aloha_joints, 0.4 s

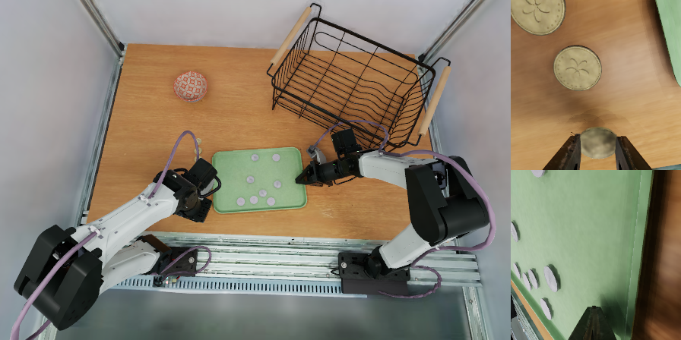R joints 18 106 45 -18 -47 16, 250 -95 13, -9 74 -67, 7 -67 -74, 0. L joints -32 73 33 -52 0 -15, 136 219 31, -4 3 -100, -30 -95 -1, 22. Camera 16 48 823, 31 0 -95, 3 -100 1
[-0.560, 1.281, 0.582, -0.916, 0.000, -0.257, 0.24, 0.310, 1.842, 0.784, -0.311, -0.815, 0.277, 0.00]

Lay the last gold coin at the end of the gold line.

[-0.557, 1.314, 0.548, -0.813, 0.000, -0.226, 0.17, 0.312, 1.848, 0.781, -0.317, -0.764, 0.280, 0.00]
